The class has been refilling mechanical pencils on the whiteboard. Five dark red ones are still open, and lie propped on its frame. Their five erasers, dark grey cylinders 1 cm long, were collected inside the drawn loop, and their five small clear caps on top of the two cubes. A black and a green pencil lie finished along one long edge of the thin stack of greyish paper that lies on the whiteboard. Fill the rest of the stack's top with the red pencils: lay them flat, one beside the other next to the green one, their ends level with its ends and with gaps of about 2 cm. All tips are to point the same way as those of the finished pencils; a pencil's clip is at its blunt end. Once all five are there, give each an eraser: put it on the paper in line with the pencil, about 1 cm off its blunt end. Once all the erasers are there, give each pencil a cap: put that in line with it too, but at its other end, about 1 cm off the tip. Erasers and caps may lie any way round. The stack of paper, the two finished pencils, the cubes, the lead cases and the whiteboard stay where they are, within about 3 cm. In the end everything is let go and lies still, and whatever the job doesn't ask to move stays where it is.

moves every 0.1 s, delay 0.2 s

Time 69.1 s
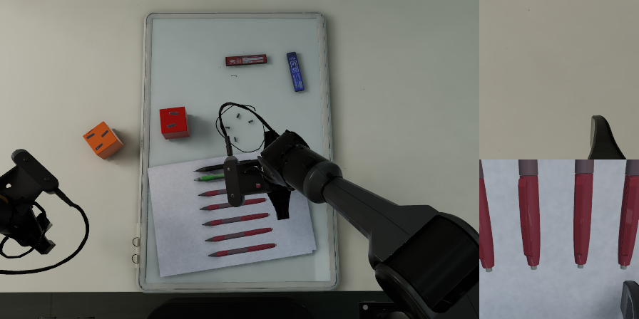C579 R514709280501600501485499599002 L411690260502600498575497434040

R501508494
R502507494
R502507494
R502507494
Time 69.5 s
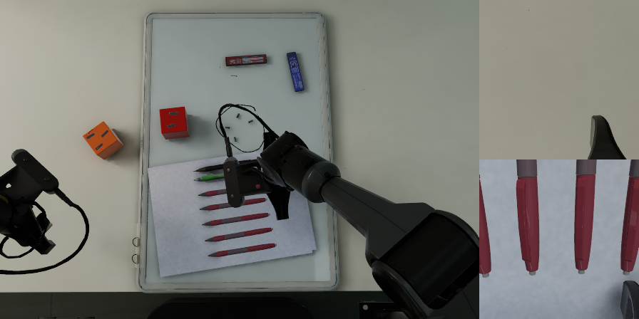C579 R514710280501600501484499599002 L411690260502600498575497434040

R501505495
R500503497
hold
hold
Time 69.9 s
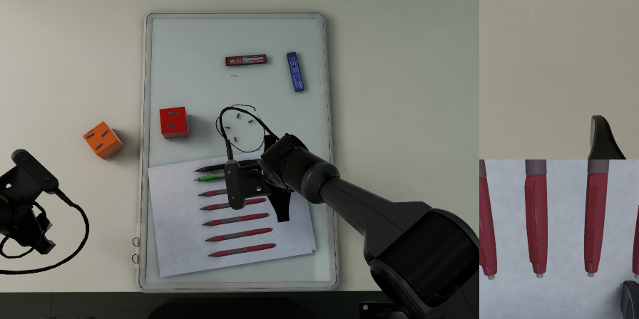C579 R515712279501600500484500599002 L411690260502600498575497434040

hold
R500499500500500500514
R500497500500500500514
R500490500500500500510
R500484500
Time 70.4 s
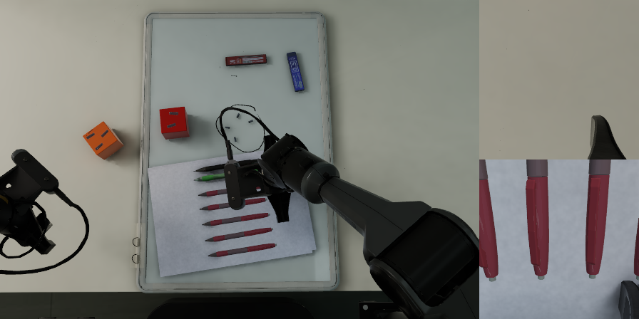C579 R515712279501600500484500599010 L411690260502600498575497434040

R500478501501505500500
R499473502501510500500
R496472505501517501500
R494473509501522501500
